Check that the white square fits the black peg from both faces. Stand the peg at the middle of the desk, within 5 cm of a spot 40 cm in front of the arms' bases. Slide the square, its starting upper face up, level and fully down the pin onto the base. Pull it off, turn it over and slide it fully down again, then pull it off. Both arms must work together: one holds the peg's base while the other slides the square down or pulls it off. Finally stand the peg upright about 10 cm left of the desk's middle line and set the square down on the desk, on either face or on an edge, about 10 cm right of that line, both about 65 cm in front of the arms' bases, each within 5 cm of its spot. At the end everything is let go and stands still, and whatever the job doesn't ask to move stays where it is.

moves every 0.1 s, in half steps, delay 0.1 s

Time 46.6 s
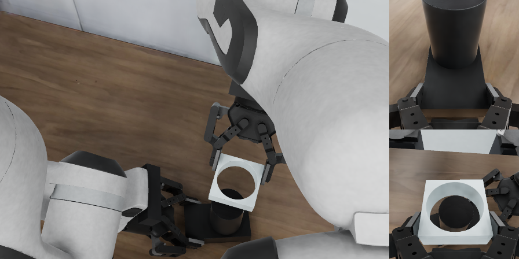C559 R518670333478576438404493526070e530577263 L502706325577563505506500400063e433563275

R548500546535486501490 L496476530
R545502546535486501490 L496480554
R544502544534486502490 L495494562
R548502546534486502490 L496502569
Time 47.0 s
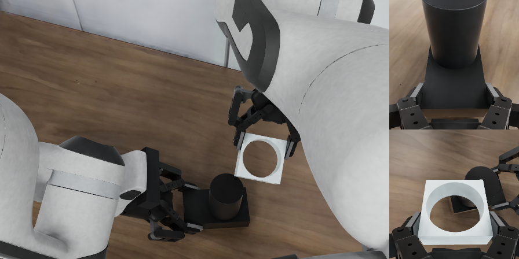C559 R528671344482589458402487513070e532573259 L501702332577564505506500400063e432563275

R548500546537486503490 L498500571
R544512544537486503490 L498496568
R538526541535488501490 L497496566
R534544537534488502490 L497500566
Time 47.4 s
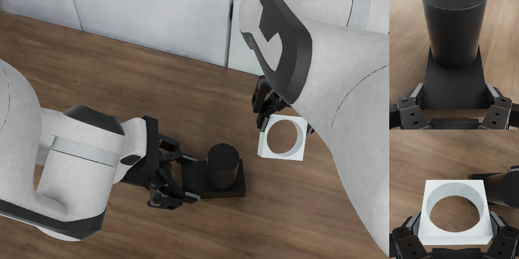C559 R537671354484596479401483500070e534571255 L500702345577564505506500400063e432566282

R530546535537486503490 L496500569
R530546532537486503490 L496498569
R529544533537486503490 L498496568
R525542532535486504490 L498496568
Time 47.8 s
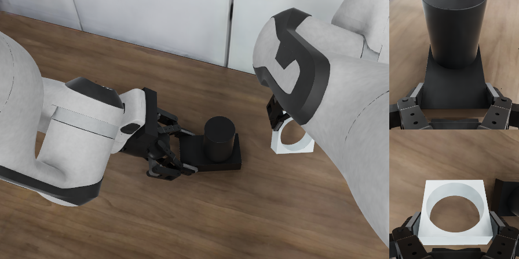C559 R545682363483598506403484483070e536570254 L499702361577564505506500400063e432570290

R525538532535486504490 L498496568
R519532526535486504490 L497498566
R515526524537486503490 L497498564
R511520519537486503490 L499498554
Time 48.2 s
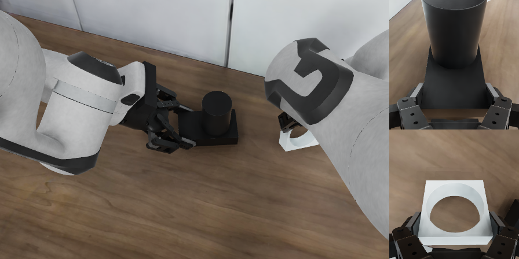C559 R551690369479594528406489469070e539571256 L498702375577564505506500400063e432575297

R510518518537488503490 L498498547
R507514515538486504490 L499498535
R506510513538486504490 L499496533
R505508512527490503490 L499496527
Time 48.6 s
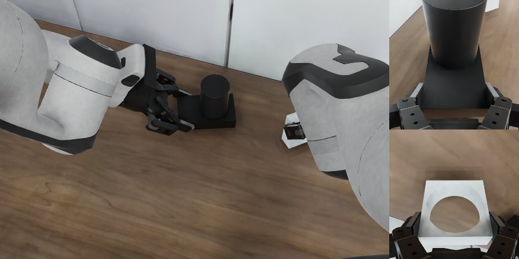C559 R553694372474583549409496458070e543573257 L498702384577564505506500400063e432578301

R506508513517494501490 L500498524
R502508511508498501490 L500502518
R501506510 L500504516
R504506507 L501506510
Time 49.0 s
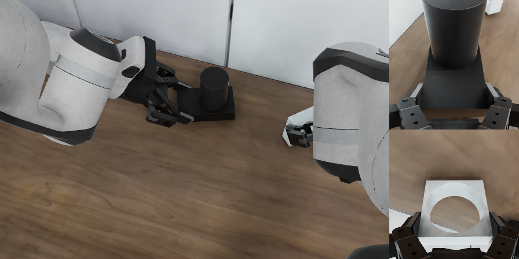C559 R554696373471577557411500455070e546574259 L497703388577564505506500400063e432580304

R505506509 L499508508
R502506506 L501508504
R502504506 L500508503
L500508503
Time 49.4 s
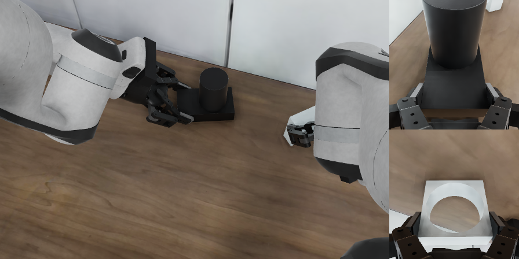C559 R555697374471577557411500455070e547575260 L497705389577564504506500400063e432582305

L500508503
L501504504
hold
hold
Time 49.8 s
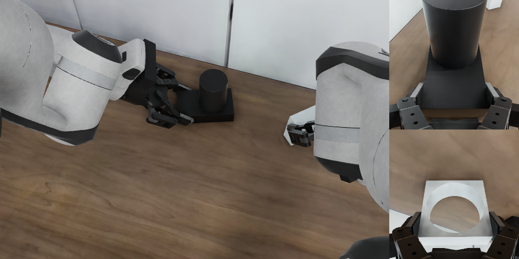C559 R555697375471577557411500455070e547575260 L497706389577564504506500400063e432583306

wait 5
R499502498500500500516 L500500500500500503522
R499502498500500500516 L500500500500500503522
R502488493497500500516 L494486500500500503522
R505472490499500498511 L487470498499502498515
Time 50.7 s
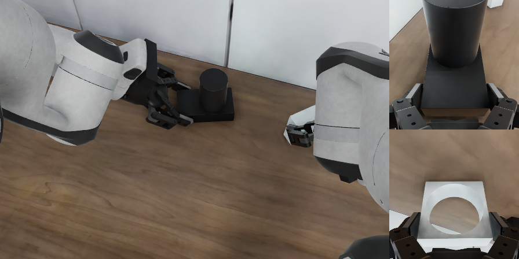C559 R555697375471577557411500455074e547575261 L497706390576565505506500400070e433583306

R510434481 L470440496499502498506
R511416470 L459424493
R513410463 L457416493
R514416464 L460420490
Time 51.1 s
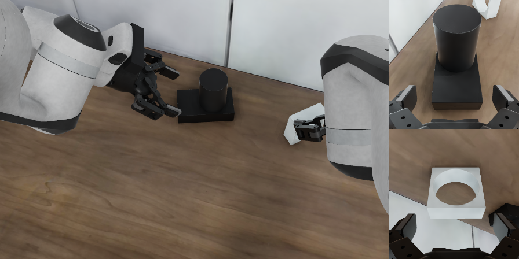C559 R557685371472577557411501455085e545569252 L491694390577564505506500400085e429577300

R509440474 L472446492
R504458480 L481466493
R499484490 L495488494
R499494496 L499496496
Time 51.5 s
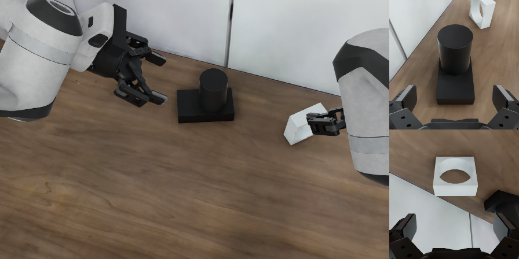C559 R559674367472577557411501455085e544564242 L486684389577564504506500400085e427571294

L499496496
L499496496
L500496497
L500496497
L499496498
hold
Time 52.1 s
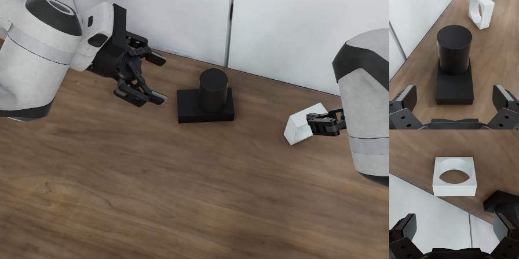C559 R559674366472577557411500455085e543564242 L486684389577564504506499400085e427571293

hold
hold
hold
hold
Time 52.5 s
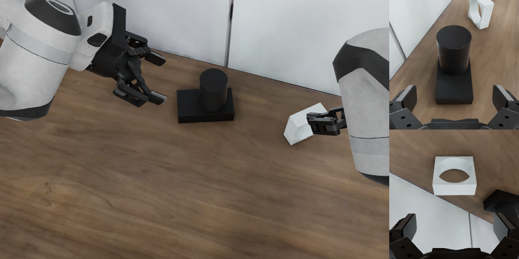C559 R559673366471577557411500455085e543564242 L486684389577564504506499400085e427571293

hold
hold
hold
hold
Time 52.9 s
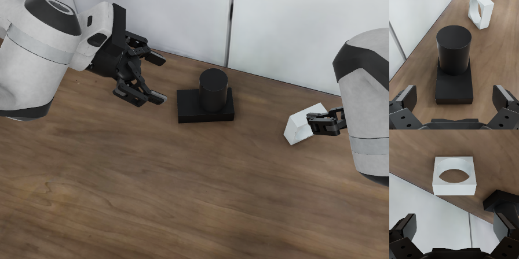C559 R559673366471577557411500455085e543564242 L486684389577564504506499400085e427571293

hold
hold
hold
hold
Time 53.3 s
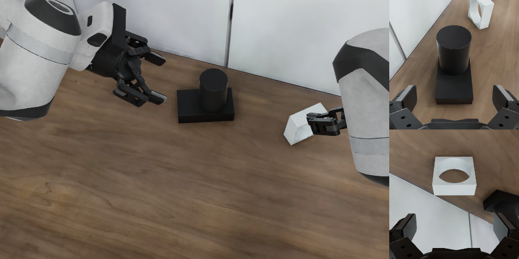C559 R559673366471577557411500455085e543564242 L486684389577564504506499400085e427571293

hold
hold
hold
hold
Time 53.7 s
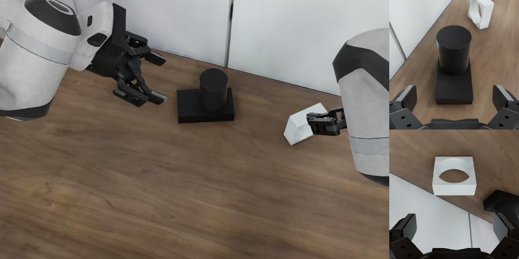C559 R559673366471577557411500455085e543564242 L486684389577564504506499400085e427571293

done
